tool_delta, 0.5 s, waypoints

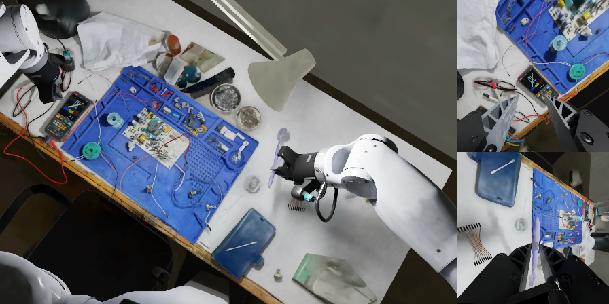R 109 839 172, -58 80 15, -68 -57 46, 11. L -422 847 376, -5 100 -1, 22 0 -98, 44. Camera 965, 0 97 25, 100 0 0

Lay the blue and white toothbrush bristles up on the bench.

R399482561547461480489 L500500500500500500501
